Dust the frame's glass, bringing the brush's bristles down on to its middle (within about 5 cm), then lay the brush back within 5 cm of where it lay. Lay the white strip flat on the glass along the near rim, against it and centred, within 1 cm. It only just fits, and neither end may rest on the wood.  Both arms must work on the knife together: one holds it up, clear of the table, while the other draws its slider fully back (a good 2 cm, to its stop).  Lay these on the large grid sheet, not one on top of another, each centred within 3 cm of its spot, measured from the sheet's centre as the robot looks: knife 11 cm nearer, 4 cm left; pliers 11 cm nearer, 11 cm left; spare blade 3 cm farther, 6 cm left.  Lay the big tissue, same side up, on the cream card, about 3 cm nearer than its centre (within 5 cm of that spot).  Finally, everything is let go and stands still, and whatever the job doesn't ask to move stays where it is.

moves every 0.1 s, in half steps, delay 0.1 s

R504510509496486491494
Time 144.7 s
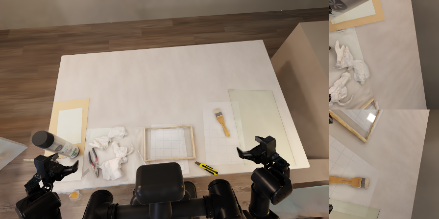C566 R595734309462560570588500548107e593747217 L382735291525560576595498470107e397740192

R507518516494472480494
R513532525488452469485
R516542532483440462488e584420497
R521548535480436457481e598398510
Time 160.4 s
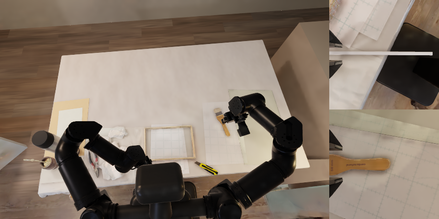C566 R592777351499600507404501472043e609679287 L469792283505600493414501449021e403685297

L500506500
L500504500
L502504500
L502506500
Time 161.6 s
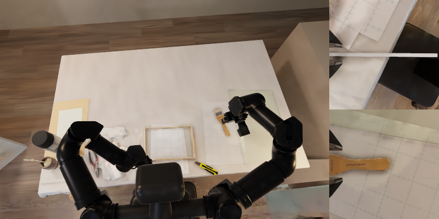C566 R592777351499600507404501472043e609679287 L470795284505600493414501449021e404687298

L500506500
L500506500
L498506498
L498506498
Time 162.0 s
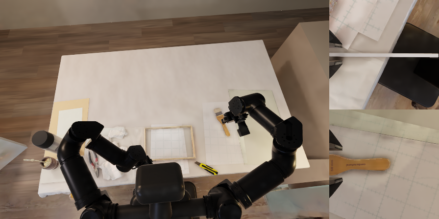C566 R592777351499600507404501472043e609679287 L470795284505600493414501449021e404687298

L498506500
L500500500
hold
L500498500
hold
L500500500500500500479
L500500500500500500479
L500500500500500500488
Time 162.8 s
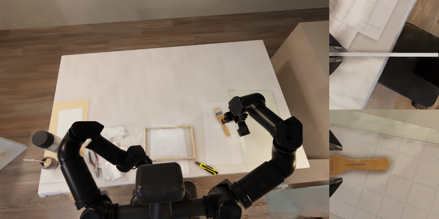C566 R592777351499600507404501472043e609679287 L470795283505600493414501449006e404687298

L500500500500500500495
L500500500500500500495
L500500500500500500495
L500478500
L500456500
L519434498487486485495
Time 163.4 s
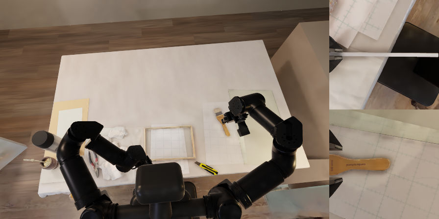C566 R592777351499600507404501472043e609679287 L469793283505600492414500449006e402687296

L538424496474470470495
L555448499464454456495
L566478497457446450495
L569498512462432468495
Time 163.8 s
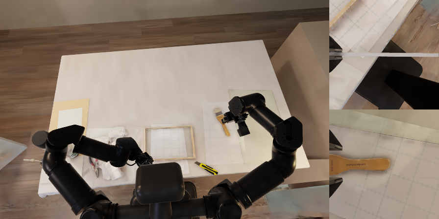C566 R592777351499600507404501472043e609679287 L480781281537589473433506426006e390690289

L576502530470422486495
L571500549494430519495
L555504562507444544495
L544490542509472535495
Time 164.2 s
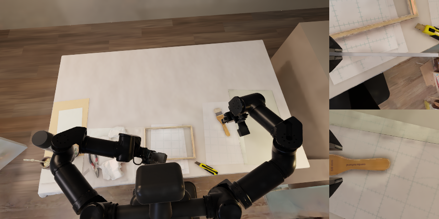C566 R592777351499600507404501472043e609679287 L489783289541590485475495403006e394700290

L544492546510472539495
L535504560513460556495
L543510548510470543495e656474544
L528522534506480530495e609456527
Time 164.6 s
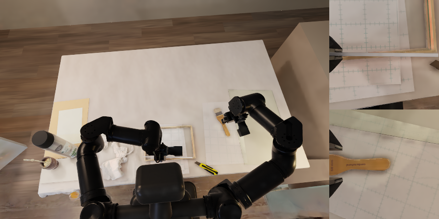C566 R592777351499600507404501472043e609679287 L498784298512599498502498400006e422703302

L503518525507492516495
L494508509
L498500502
hold
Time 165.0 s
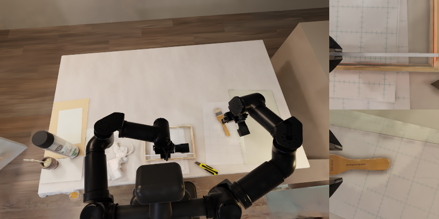C566 R592777351499600507404501472043e609679287 L498786301505600501506501400006e432699305

hold
L498504500
L496508497498500502495
L496512497
L498516498e506488501
L499516496e506486501
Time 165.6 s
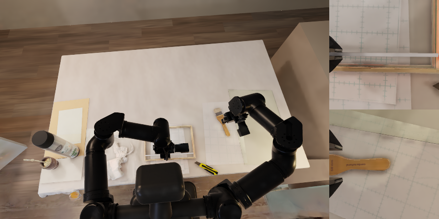C566 R592777351499600507404501472043e609679287 L498788301505600500506499400006e432699305

L498514502
L502512500
L505510497
L503512496499500496495
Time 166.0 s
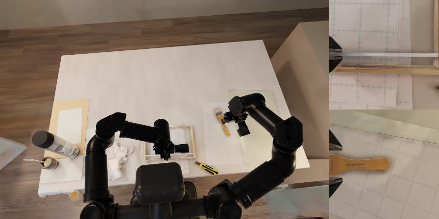C566 R592777351499600507404501472043e609679287 L498790301504600501506500400006e433699305

L502514498499500494495
L499512496
L501510494499500496495
L499508496499500496514
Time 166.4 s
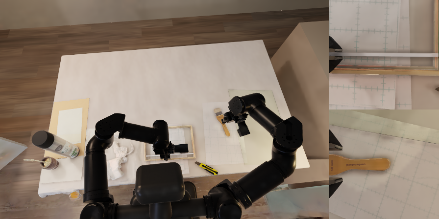C566 R592777351499600507404501472043e609679287 L499792302507600501506500400006e432700305

L497504495498500498507
L499502496500500500505
hold
hold
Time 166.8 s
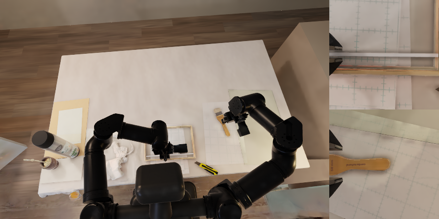C566 R592777351499600507404501472043e609679287 L498793301509600501506500400013e430701304

hold
L502494498
L502486500
L500488520
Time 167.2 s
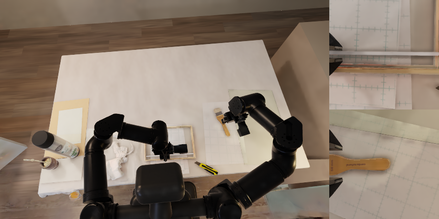C566 R592777351499600507404501472043e609679287 L498792301508600500506500400013e430701305

L498492540
L497502536
L498508520
L498508508
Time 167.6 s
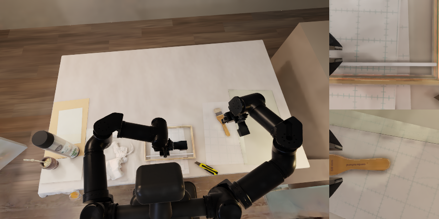C566 R592777351499600507404501472043e609679287 L498792306509600501506500400013e430699305

L500504502
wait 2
L500502502
L500504502
L500506502
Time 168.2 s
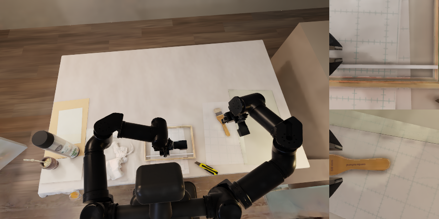C566 R592777351499600507404501472043e609679287 L498793306509600501506500400013e431700305

L500504500
L500504500
L500506500
L500500500
hold
L500498500
L500496500
hold
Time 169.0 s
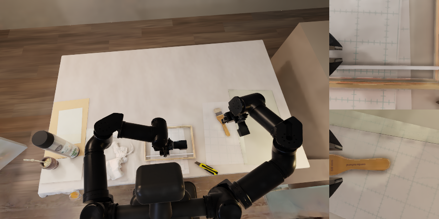C566 R592777351499600507404501472043e609679287 L498793306509600500506500400013e431700305

L499498494
L501498486
L501498478
L501498476
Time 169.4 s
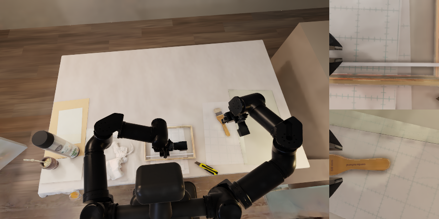C566 R592777351499600507404501472043e609679287 L498793304508600501506500400013e431700305

L502498478
L502498480
L502498488
L501500496
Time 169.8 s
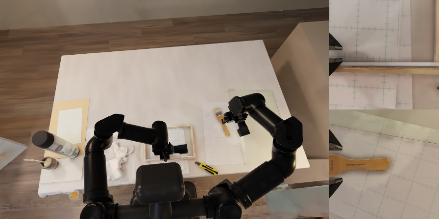C566 R592777351499600507404501472043e610679287 L498793300508600501506500400013e430701304

hold
hold
R491500474494524509500 L500486508
R482500447489546516500 L500474518
R483504425483564521500 L496444522502512500500
